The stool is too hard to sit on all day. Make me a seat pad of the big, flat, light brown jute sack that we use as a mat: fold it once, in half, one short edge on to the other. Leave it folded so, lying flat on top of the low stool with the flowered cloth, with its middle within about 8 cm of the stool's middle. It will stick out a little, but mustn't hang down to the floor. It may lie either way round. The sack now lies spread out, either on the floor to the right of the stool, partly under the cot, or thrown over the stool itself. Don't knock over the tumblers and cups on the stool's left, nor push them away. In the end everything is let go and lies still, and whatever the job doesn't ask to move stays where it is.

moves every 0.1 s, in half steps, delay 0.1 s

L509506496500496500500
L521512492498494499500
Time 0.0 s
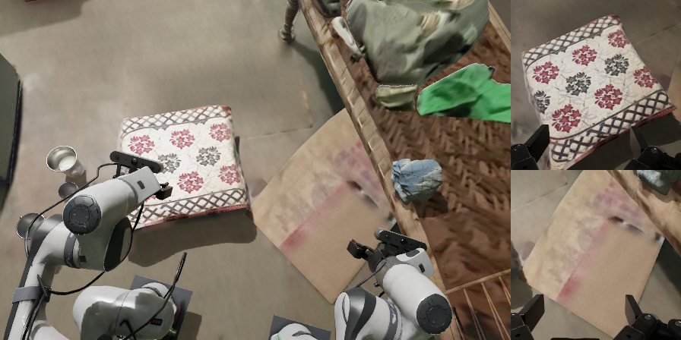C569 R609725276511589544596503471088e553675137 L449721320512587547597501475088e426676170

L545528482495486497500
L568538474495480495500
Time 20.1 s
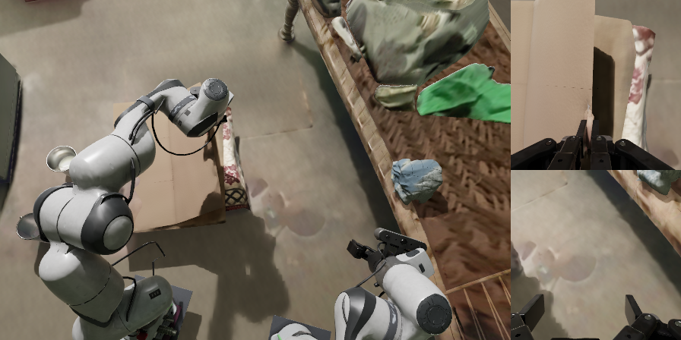C569 R609725276511589544596503471088e553675137 L486770391489598519597506522009e430667283

L606610526503500487491
L600608525503500487491
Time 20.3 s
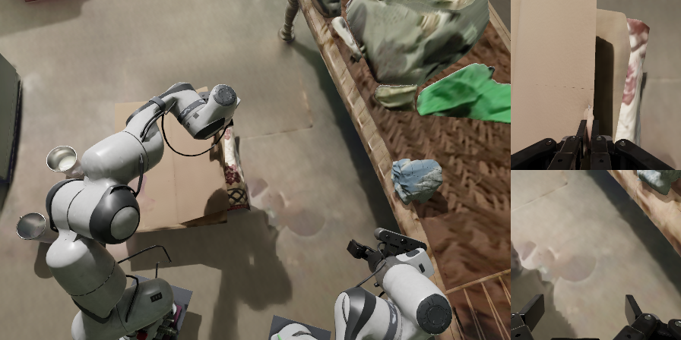C569 R609725276511589544596503471088e553675137 L491778392489598519597507523009e432672289

L587600523503500487491e537558554
L577592519505502486491e537552546
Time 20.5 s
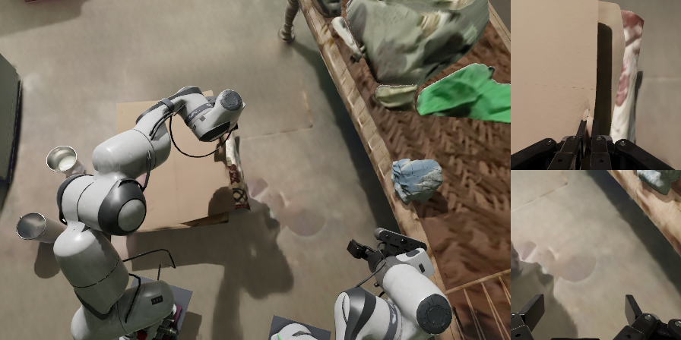C569 R609725276511589544596503471088e553675137 L495785393489598519597506523009e435676293

L564576516505502488491
L553564513505502488491
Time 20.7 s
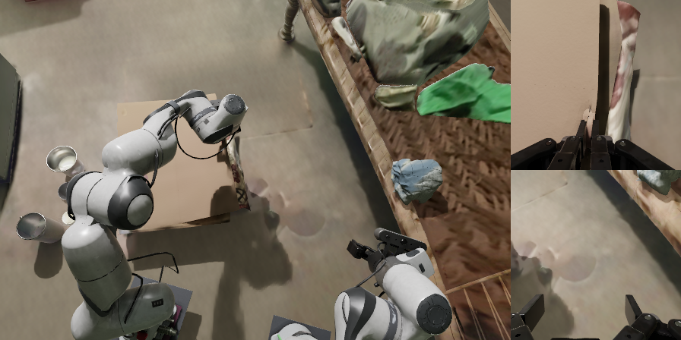C569 R609725276511589544596503471088e553675137 L498792394490598519597506523009e437679295

L546554511505502488491
L542550510503502489491
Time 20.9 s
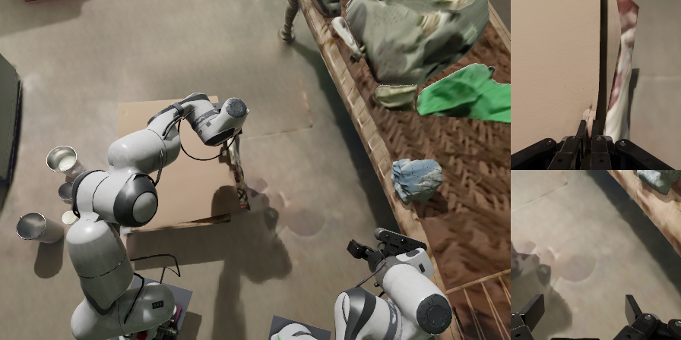C569 R609725276511589544596503471088e553675137 L498796394490598519597506523009e438681297

L539536508503502489491
L537524509503502489491
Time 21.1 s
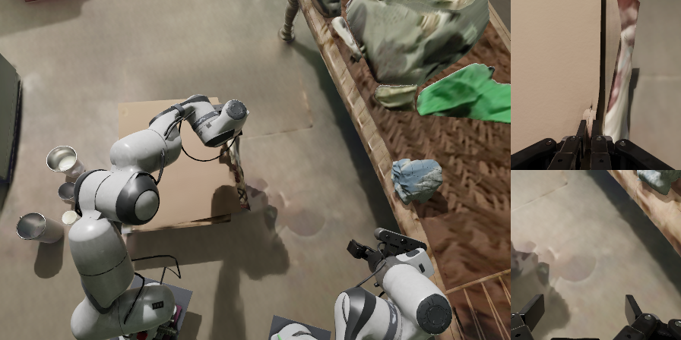C569 R609725276511589544596503471088e553675137 L498799394490598518597506523009e438683298

L537514509506502490491
L537508507506502490491
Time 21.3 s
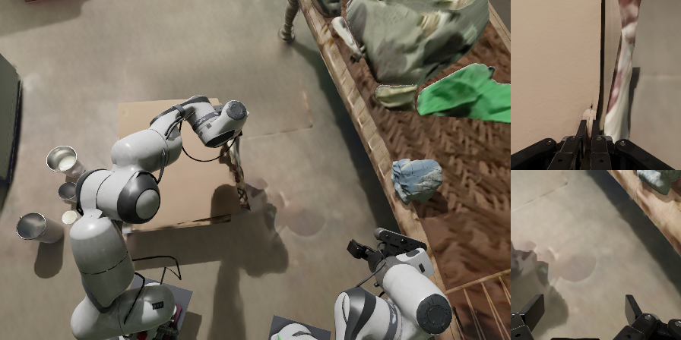C569 R609725276511589544596503471088e553675137 L499799395490598518597506523009e438683298

L537508507506502490491
L536508505506502490491
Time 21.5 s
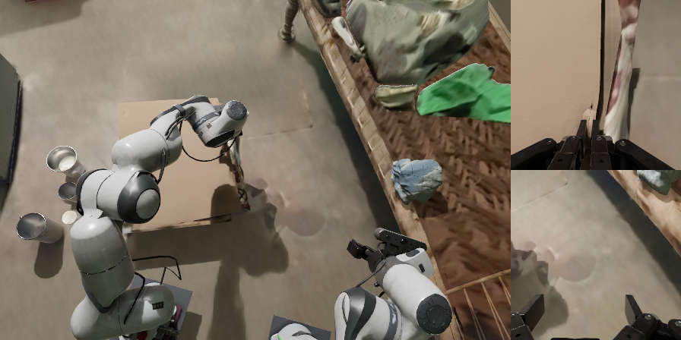C569 R609725276511589544596503471088e553675137 L499799395490598519597505523009e438683298

L533508502504502491491
L525508500502502493491
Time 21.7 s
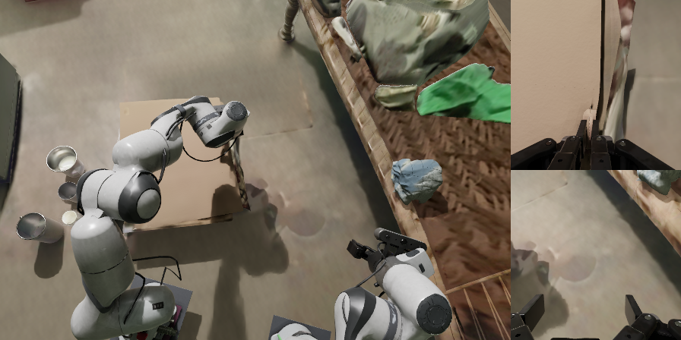C569 R609725276511589544596503471088e553675137 L501800396493598520597503523009e439684299

L514506498
L506502498
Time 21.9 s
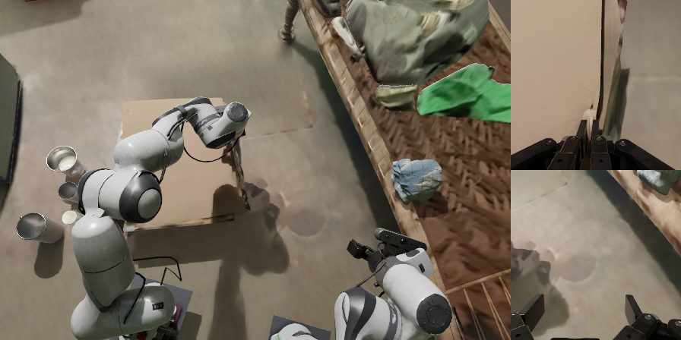C569 R609725276511589544596503471088e553675137 L503800396494598521598501522009e439684299

hold
hold
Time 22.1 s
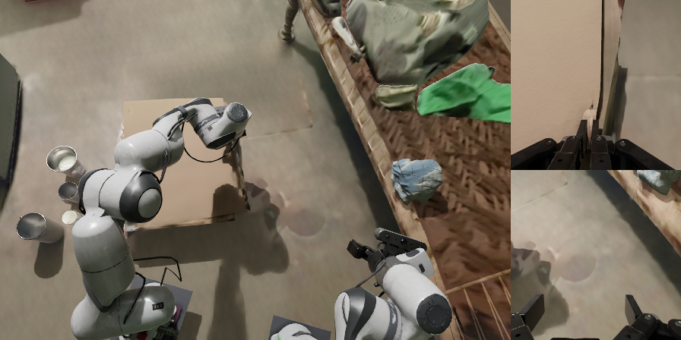C569 R609725276511589544596503471088e553675137 L503800396495598521597501522009e439684299

hold
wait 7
L498498499500500500517
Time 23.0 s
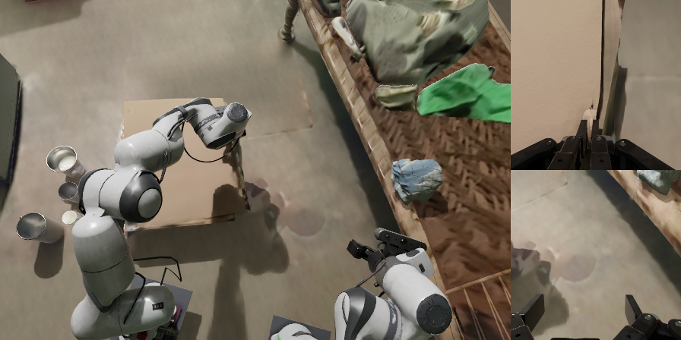C569 R609725276511589544596503471088e553675137 L503800396495598521597501522009e439684299

L498498499500500500517
L498498499500500500517
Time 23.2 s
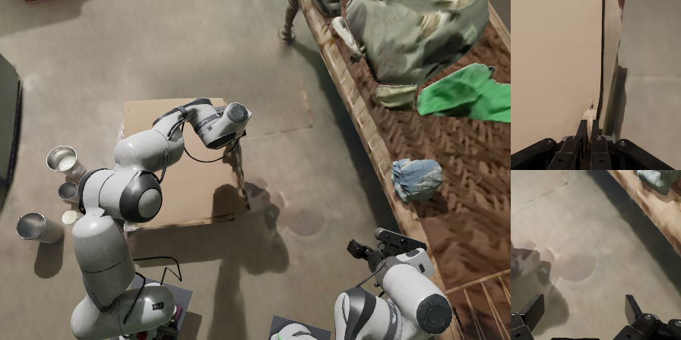C569 R609725276511589544596503471088e553675137 L504800396495598521597500522017e439684299

L493500496499500502509
L491502496
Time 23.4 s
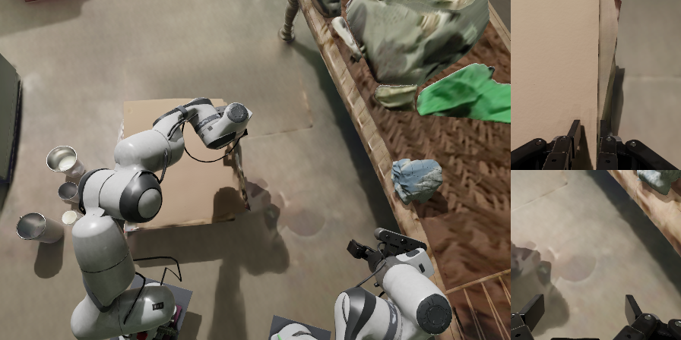C569 R609725276511589544596503471088e553675137 L504800396496598521597500522026e439684299

L491502496
L491502496
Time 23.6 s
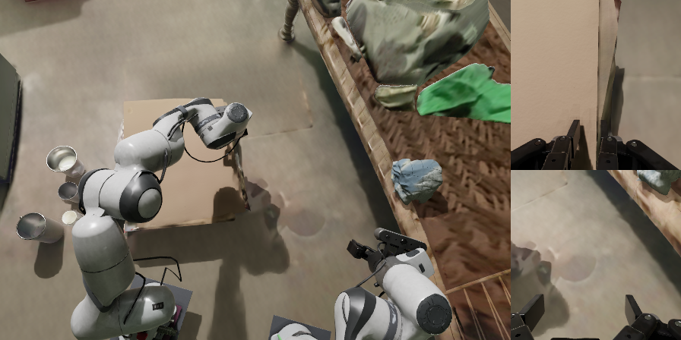C569 R609725276511589544596503471088e553675137 L504800396496598521597500522026e439684299

L491502496
L491502496
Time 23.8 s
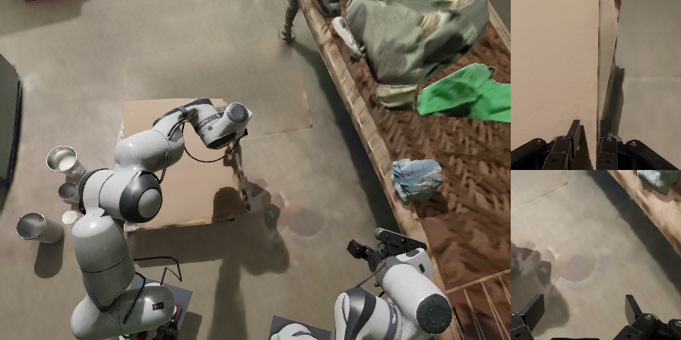C569 R609725276511589544596503471088e553675137 L504800396495598521597500522026e439684299

L491502496
L493500498
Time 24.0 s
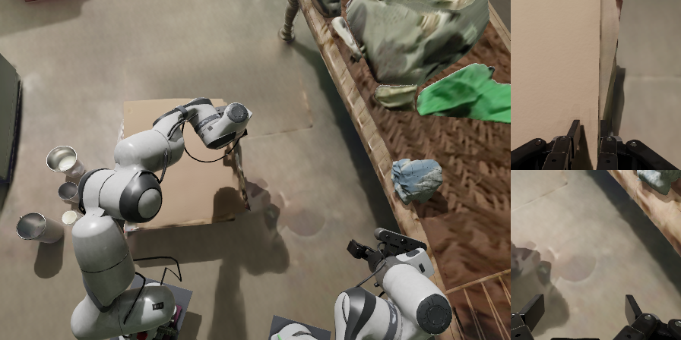C569 R609725276511589544596503471088e553675137 L504800396495598521597500523026e439684299

L497482497498502501507
L501464496500502500507
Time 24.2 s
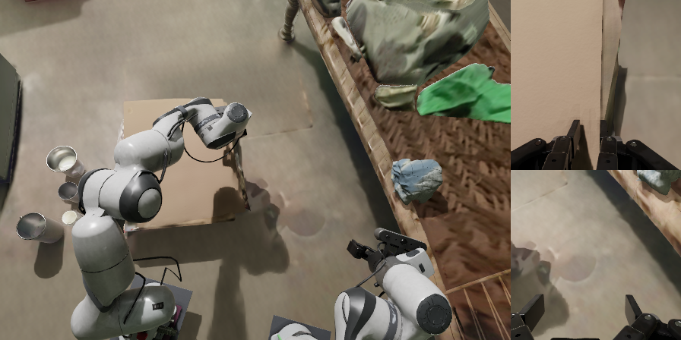C569 R609725276511589544596503471088e553675137 L503800396494598521597501523027e439684299

L509430487500502500517
L515400479500502500511
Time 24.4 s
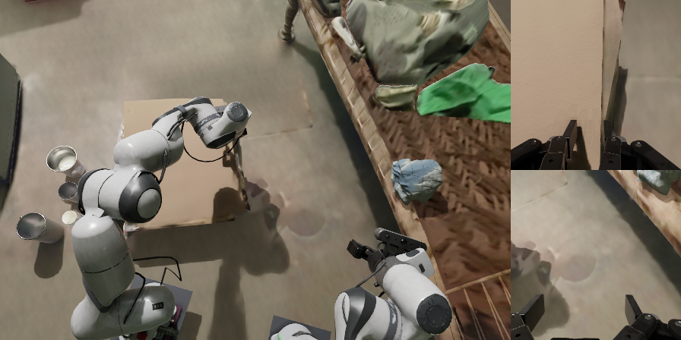C569 R609725276511589544596503471088e553675137 L503798396494598521597501523034e439683298

L526374450498502501523
L532358425498502501514
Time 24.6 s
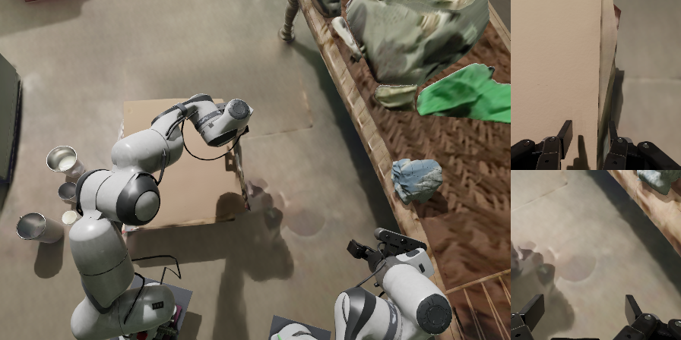C569 R609725276511589544596503471088e553675137 L507787394495597522597500524048e439678294

L536354402496504501525
L533356390499504502516e521392385
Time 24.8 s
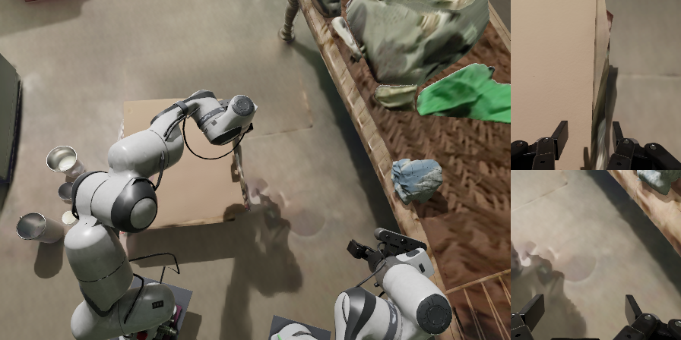C569 R609725276511589544596503471088e553675137 L510779390495598521597499524057e439674290

L529364389499504502523e526398379
L521372393499504504517
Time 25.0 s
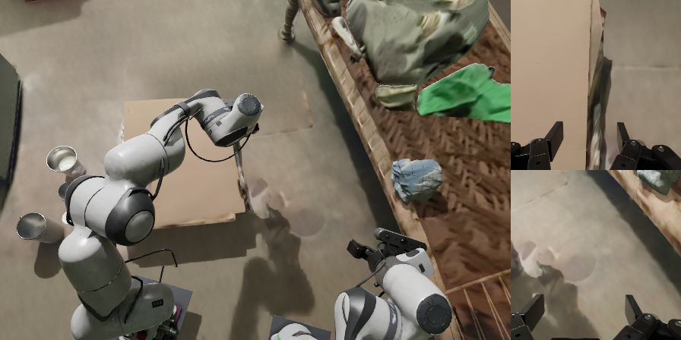C569 R609725276511589544596503471088e553675137 L514768383496598521597499523070e441667283

L514390405499502504515
L508408421499502502507
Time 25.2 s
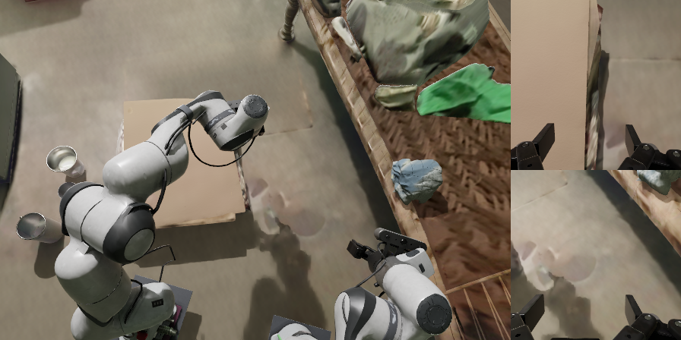C569 R609725276511589544596503471088e553675137 L516759376495598521597500523080e443661276

L502436444499502502508
L498458461
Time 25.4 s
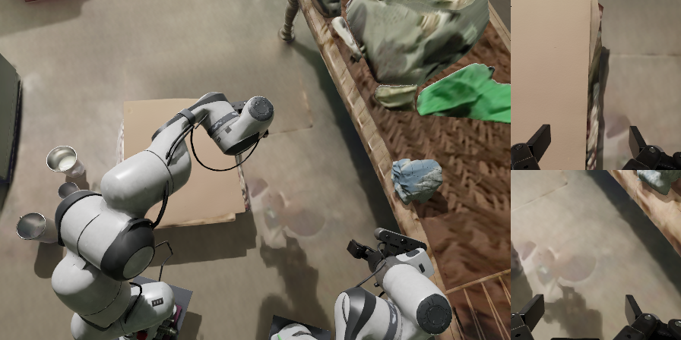C569 R609725276511589544596503471088e553675137 L517753371494598521597501524086e444658270

L498478476
L498490484
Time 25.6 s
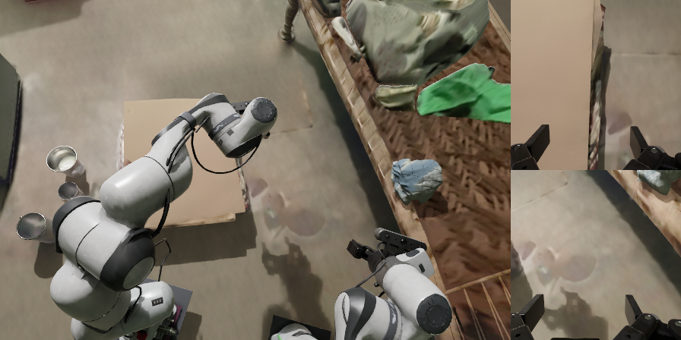C569 R609725276511589544596503471088e553675137 L517750369493597522597502524088e445656268

L499496490497504497500
L500496492497504497500
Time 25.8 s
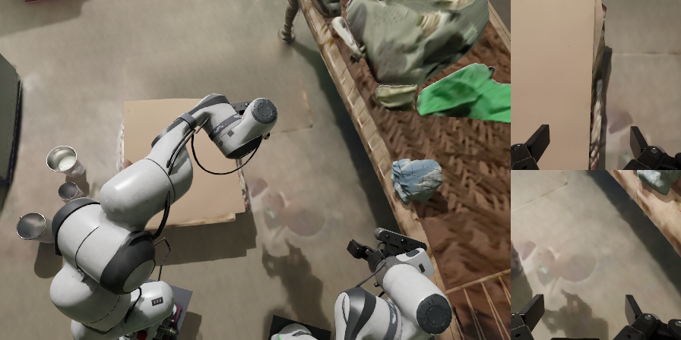C569 R609725276511589544596503471088e553675137 L517750369493597521597502524088e445656267

L502496493499504496500
L505494495499504496500
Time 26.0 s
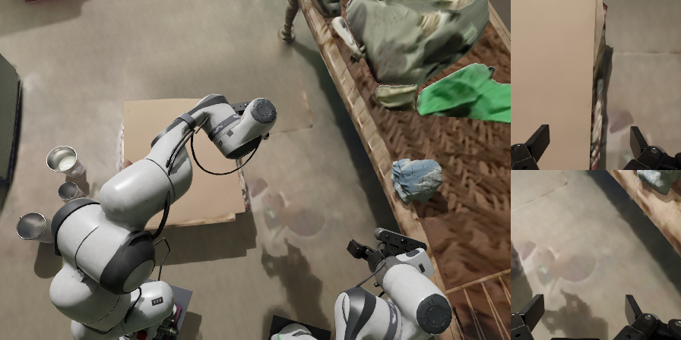C569 R609725276511589544596503471088e553675137 L517751368493598521597502524088e445656267

L505494495
L504494499
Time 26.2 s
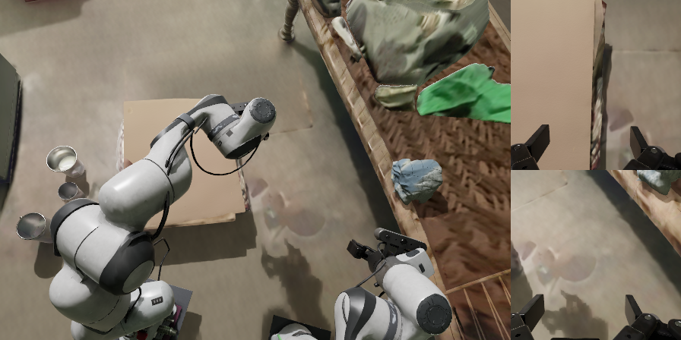C569 R609725276511589544596503471088e553675137 L517750368494598520597502523088e445656266

L502496501
hold
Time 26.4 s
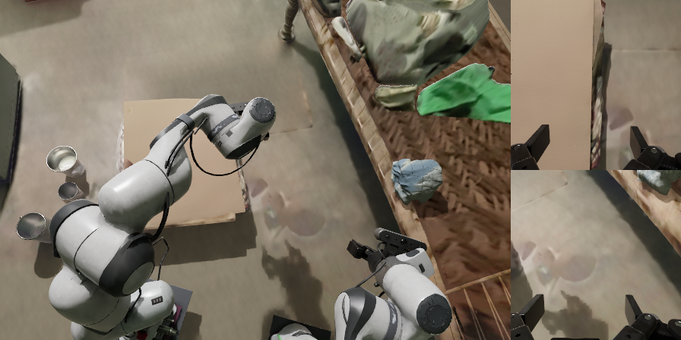C569 R609725276511589544596503471088e553675137 L517750368494598520597501523088e445656266

hold
hold
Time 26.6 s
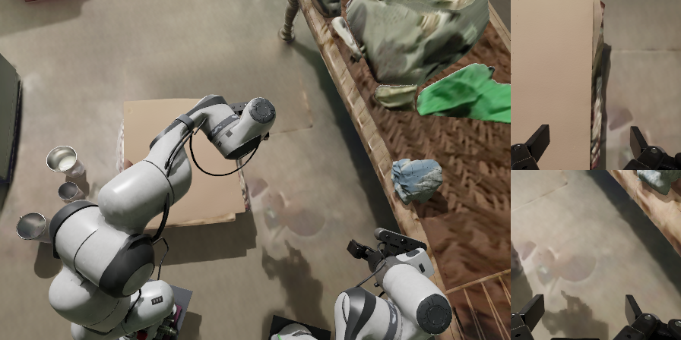C569 R609725276511589544596503471088e553675137 L517750368494598521597501522088e445655265

hold
hold
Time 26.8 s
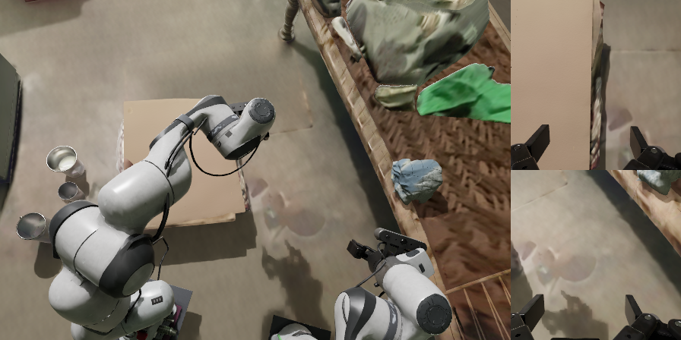C569 R609725276511589544596503471088e553675137 L517750368494598521597501522088e445655265

hold
hold
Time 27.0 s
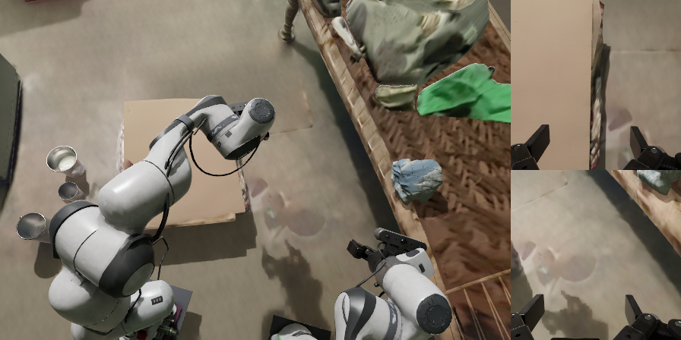C569 R609725276511589544596503471088e553675137 L517750368495598521597501522088e445655265

hold
hold
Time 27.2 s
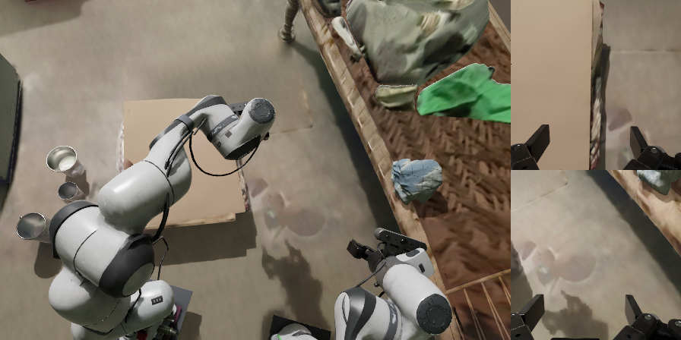C569 R609725276511589544596503471088e553675137 L517750368495598521597501522088e445655265

hold
hold
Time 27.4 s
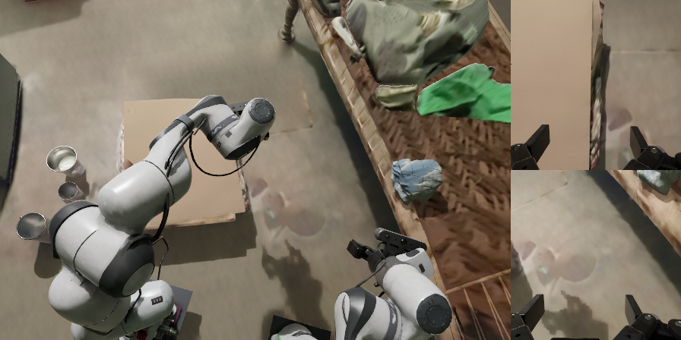C569 R609725276511589544596503471088e553675137 L517750368495598521597501522088e445655265

hold
hold
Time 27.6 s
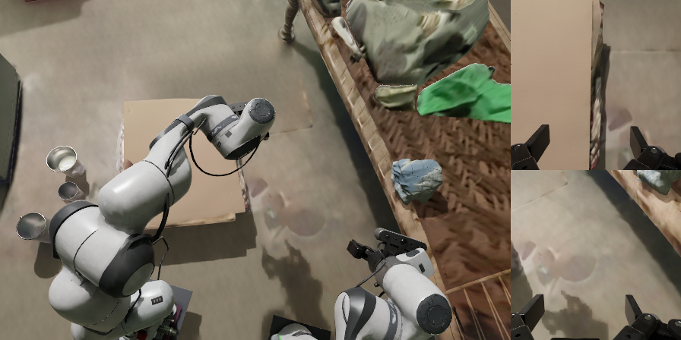C569 R609725276511589544596503471088e553675137 L517750368495598521597501522088e445655265

hold
hold
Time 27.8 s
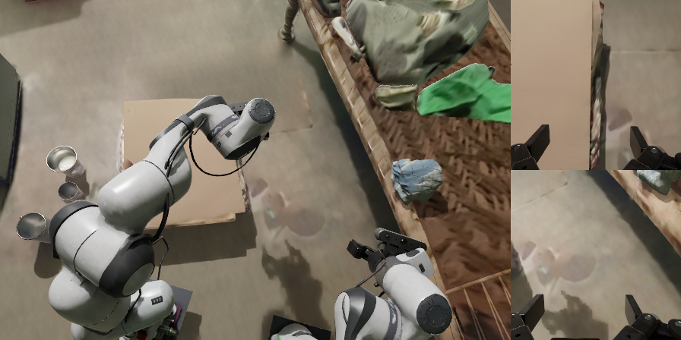C569 R609725276511589544596503471088e553675137 L517750368495598521597501522088e445655265

hold
hold
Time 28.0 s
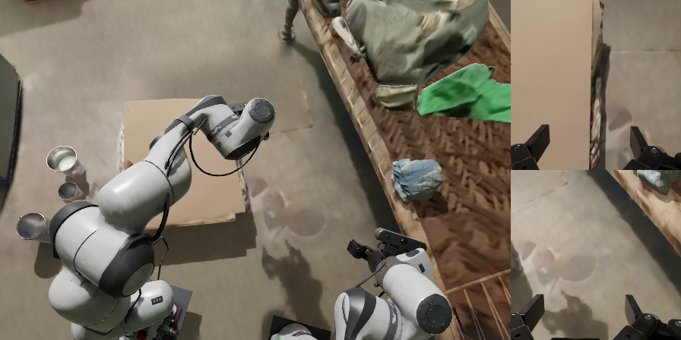C569 R609725276511589544596503471088e553675137 L517750368495598521597501522088e445655265

done
